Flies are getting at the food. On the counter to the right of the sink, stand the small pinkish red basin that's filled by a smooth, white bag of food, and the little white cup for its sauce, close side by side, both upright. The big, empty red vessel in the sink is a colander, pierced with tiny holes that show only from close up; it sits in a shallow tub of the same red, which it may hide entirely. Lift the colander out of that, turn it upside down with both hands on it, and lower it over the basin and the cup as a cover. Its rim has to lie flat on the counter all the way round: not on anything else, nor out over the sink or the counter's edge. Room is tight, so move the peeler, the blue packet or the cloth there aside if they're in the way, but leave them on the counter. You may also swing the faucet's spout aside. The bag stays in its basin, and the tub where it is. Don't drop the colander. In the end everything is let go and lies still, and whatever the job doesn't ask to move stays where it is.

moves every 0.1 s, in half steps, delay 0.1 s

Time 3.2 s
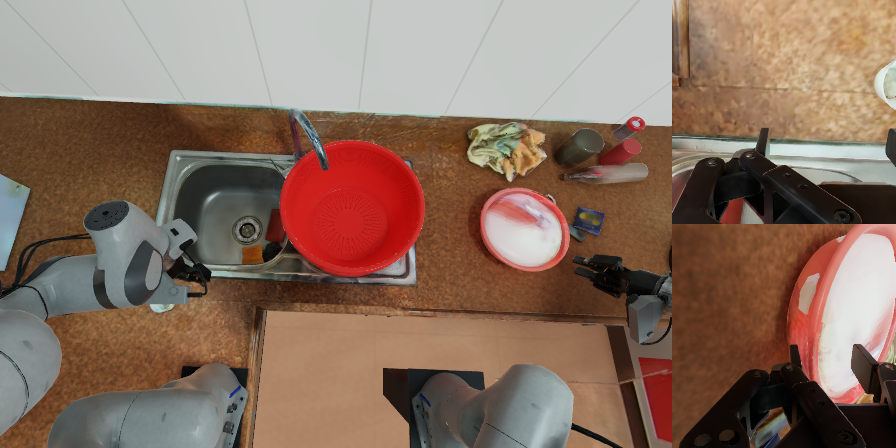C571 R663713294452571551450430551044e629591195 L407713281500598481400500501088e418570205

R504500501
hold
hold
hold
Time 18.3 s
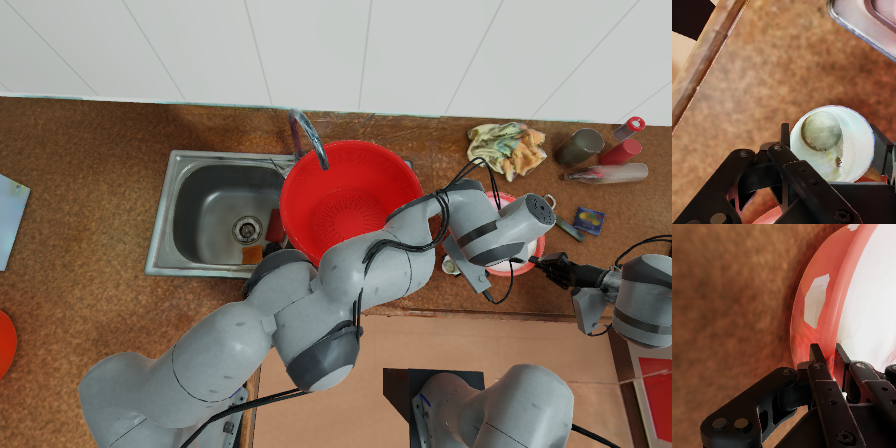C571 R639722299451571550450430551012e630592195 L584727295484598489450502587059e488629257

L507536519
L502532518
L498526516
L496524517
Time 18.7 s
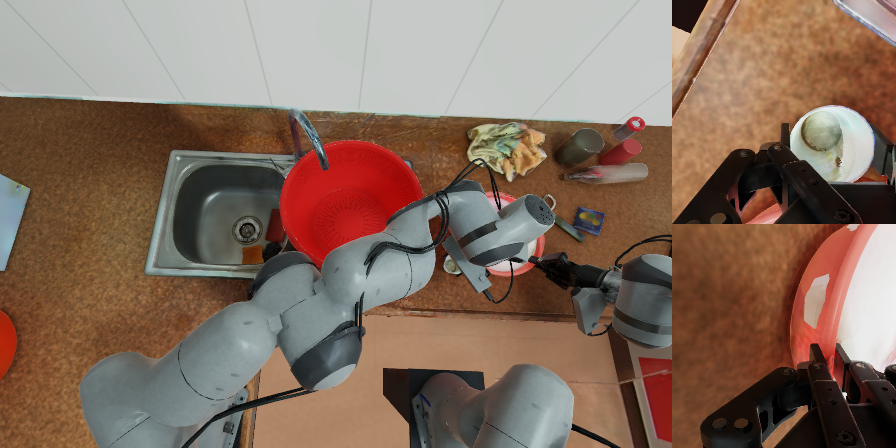C571 R639722299451571550450430551012e630592195 L586729296485598490450502587059e489632257

L498520512
L499514510
L501506506
L501508504
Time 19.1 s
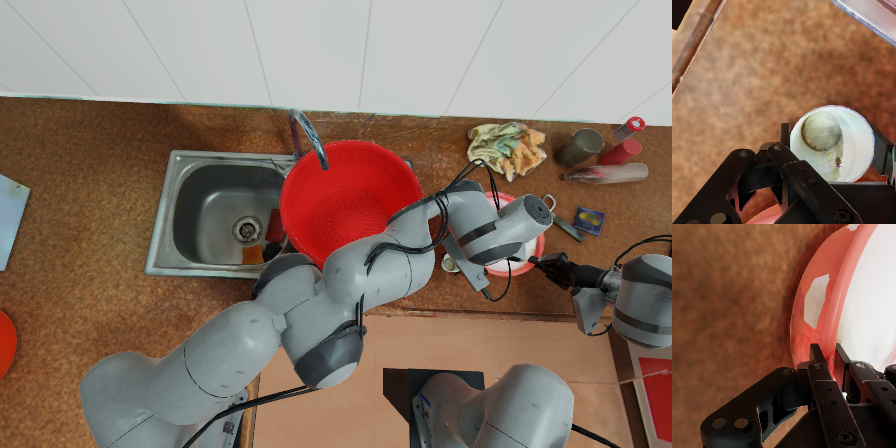C571 R639722299451571550450430551012e630592195 L585731297484598490450500587059e490634257

L498506502
L498506500
L498506498
L498506498
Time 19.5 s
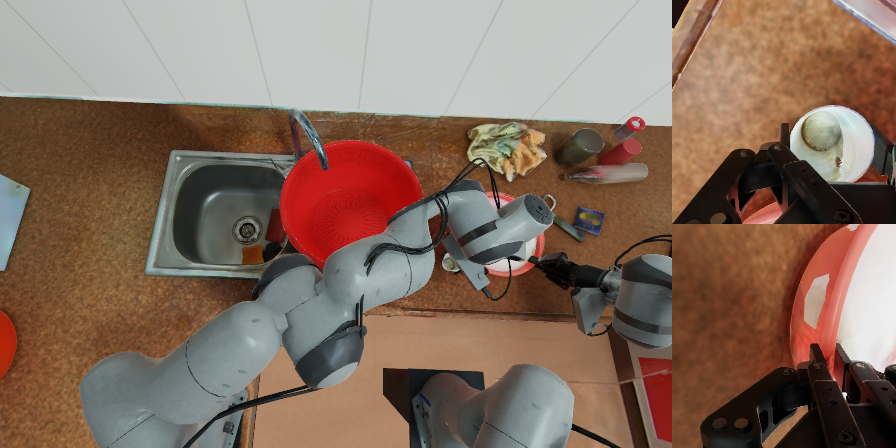C571 R639722299451571550450430551012e630592195 L585731298484598490450500587059e490635257

R502500502500500500528 L498506498500502500519
R502498500500500500528 L498506498500502500519
R502498500500500500527 L498504498500500500519
R504498501502500500518 L500500498500500500511
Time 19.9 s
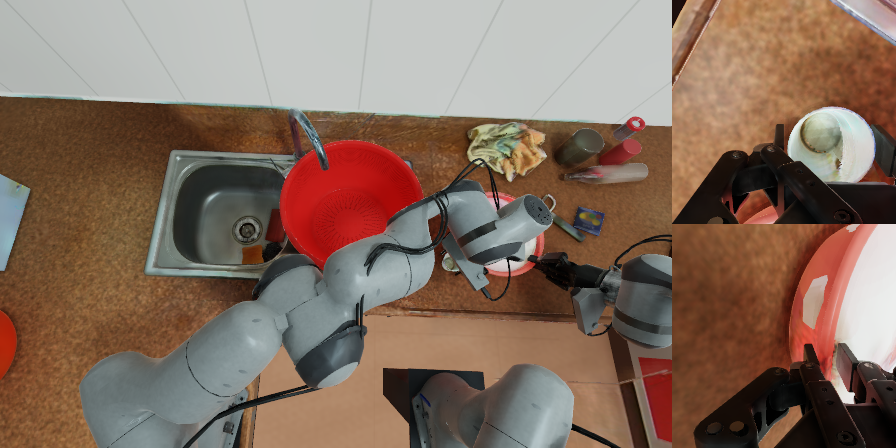C571 R639722299451571550450430551030e630592195 L585732298483598490451500587076e490635257

R511490494502500500509 L506472501
R517480488 L511446505
R524468481 L513420504
R529460476 L510400503
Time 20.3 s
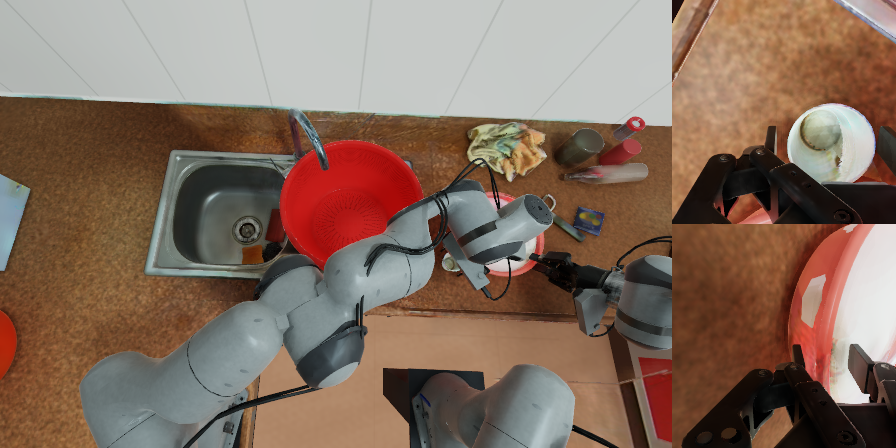C571 R640720298450570551451429551040e629592193 L586729299484598491451500587078e490635257

R527448476500498500513 L496384488497494494475
R523440477502494502513 L482374474494490489475
R516430484504492503510 L457370453489482479479
R511450489503494504500 L452398454490482483490
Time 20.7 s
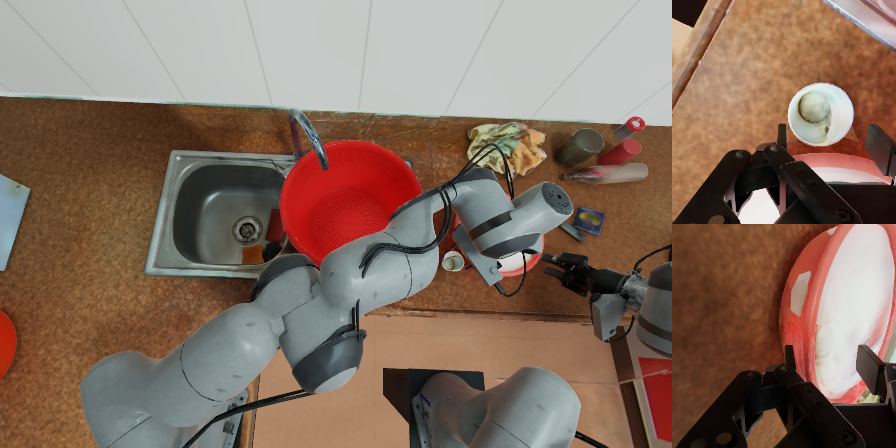C571 R643712295448568551452427548053e625589190 L589714299489599491449502586053e487627257

R505446493504492503500 L424398442489476479500
R485442506507492507500 L391404438487472476500
R485454508507494505500 L397428441489474479500
R474448516507492505500 L359426442489472477500
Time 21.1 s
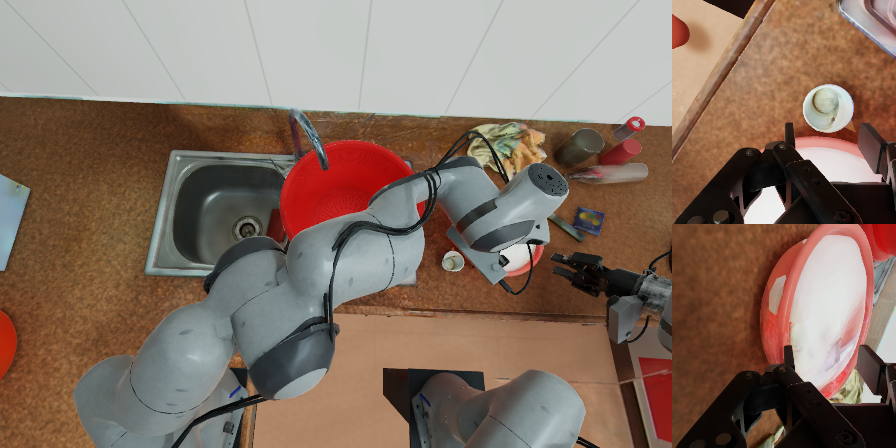C571 R642704294444565551452424544053e622587188 L584699295504599485443515580053e474606257

R455452526509492509500 L326442449488468473500
R434450537511490511500 L296446456487462465500
R416454548514490514500 L262456471489460463500
R402460551514490516500 L239472476491458465500
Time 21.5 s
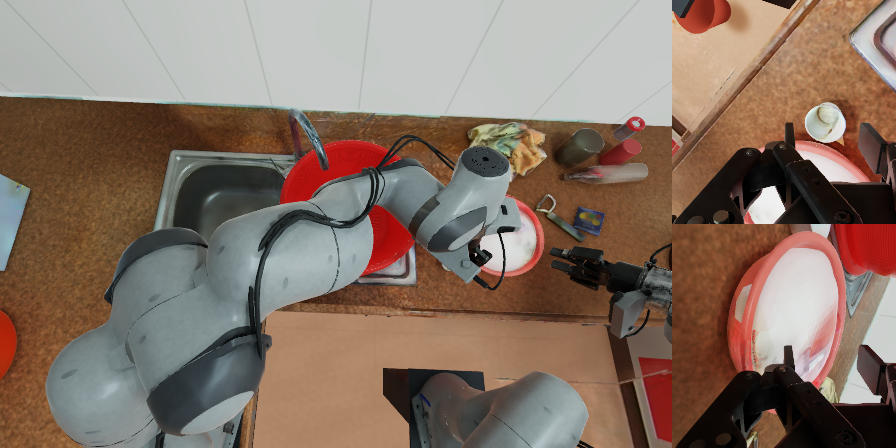C571 R635698298438561549452421538053e620587187 L569687293526594477437535569053e455586250

R391464557517490520500 L228490476494456467500
R385466560519488522500 L235492481496454466500
R383474564521488521500 L246484485498454466500
R382480568521488521500 L255478490498452466500
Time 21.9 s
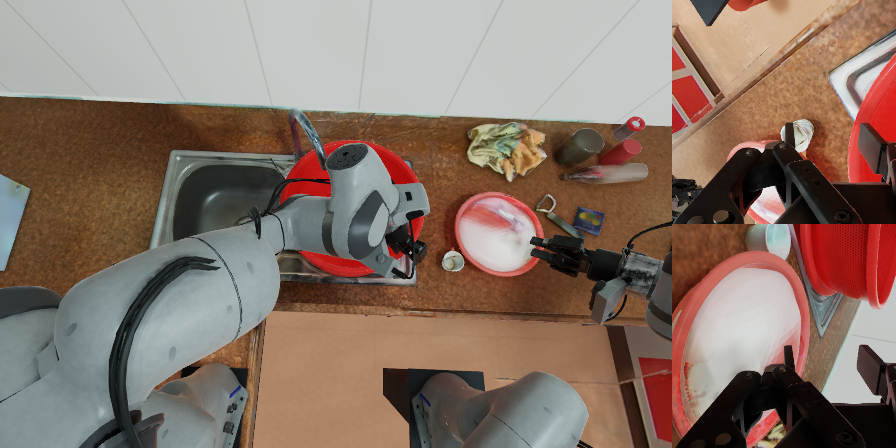C571 R619693304430554546456416531053e623588187 L537684293550584477435554553053e437573231

R386490570523490521500 L263472489493454465500
R390498571523492519500 L270468486491456461500
R398508566523492519500 L279474493489456459500
R403514563521494519500 L288482500488456457500
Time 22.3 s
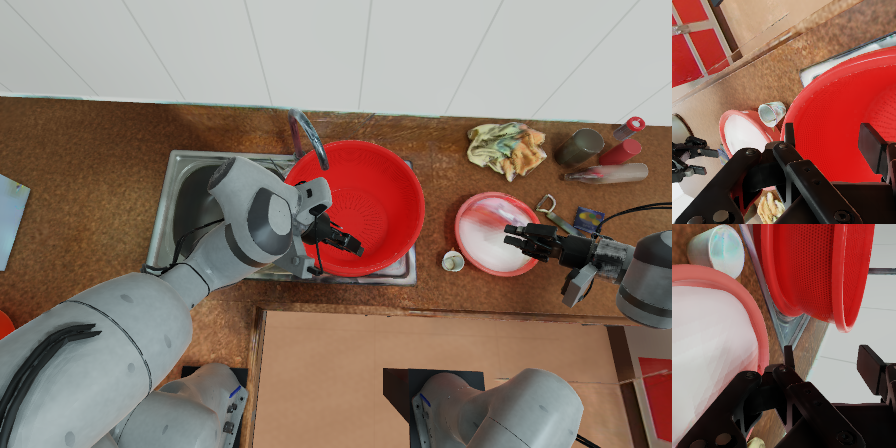C571 R602692311422544544461410521053e630594189 L504680297568572485437568538053e427569213

R411518560520494517500 L306498516488458455500
R415520558518496518500 L320512530486458453500
R423522555518496516500 L349532550486460455500
R426524550516496516500 L373548565484462458500
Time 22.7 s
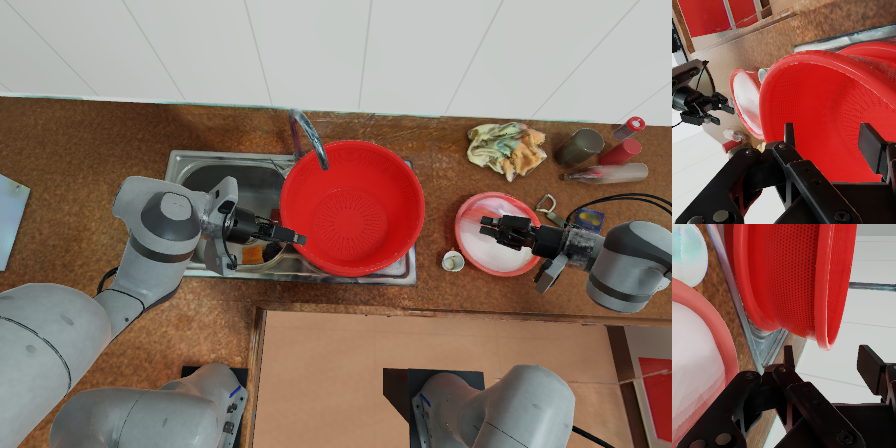C571 R590694317416536541466407513053e638602193 L475679303584555497447582523053e422569213

R434526549514496514500 L403564577485466460500
R440526548514498514500 L425572587485470462500
R448524547514498512500 L443574590485474466500
R451524545512500513500 L455574589486476470500
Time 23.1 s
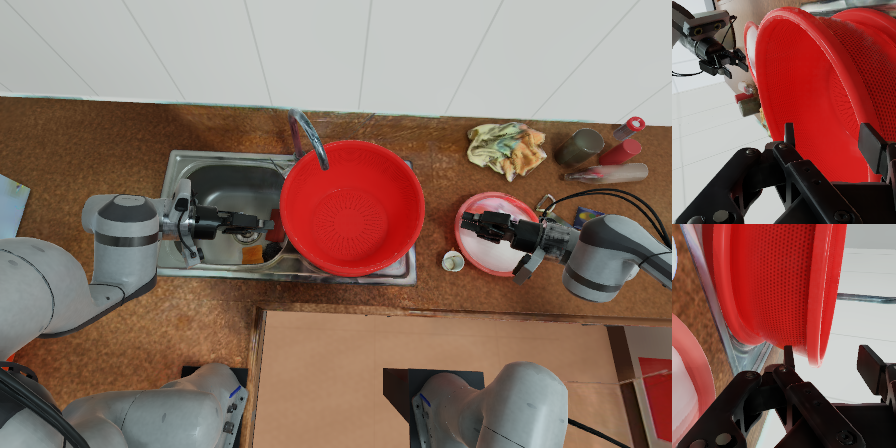C571 R580696321413529539471405507053e644609199 L461687314592539508460591511053e418571231

R457522542511500511500 L464566579488480471500
R461524540509500509500 L469558571488480473500
R466522535509502507500 L474546560491482477500
R470522532509502507500 L477538552491484479500
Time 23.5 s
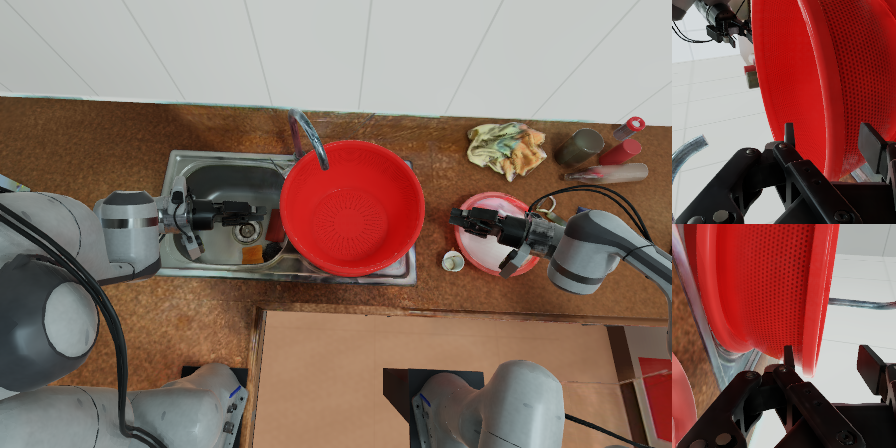C571 R575697324411525537475403504053e648615203 L457696325595529514470595505053e415578250

R475522527507502505500 L481526539494486483500
R479522525507502505500 L484518528494488487500
R485520522504502503500 L490508515494490489500
R488520520 L493500507495490493500
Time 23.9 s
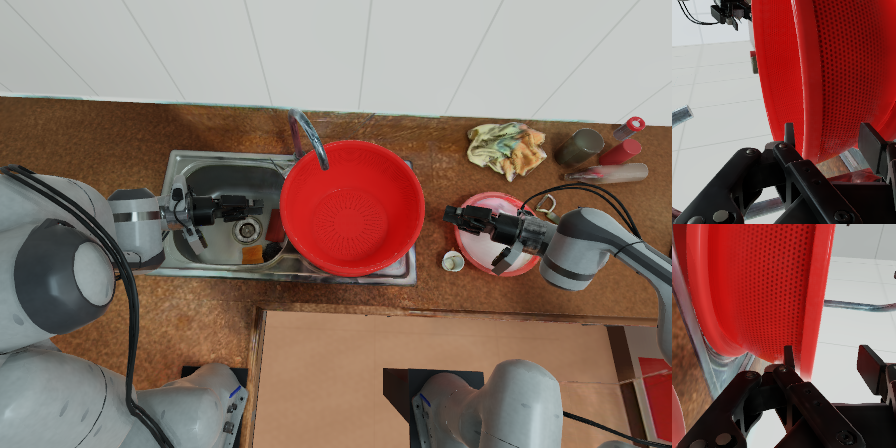C571 R572698326410522537477403502053e649618205 L454701331595525517475597502053e414583259

R492518517 L496496501497492492500
R494518515 L498492498497492494500
R494518515 L497492496497492494500
R494518515 L497492496497492494500
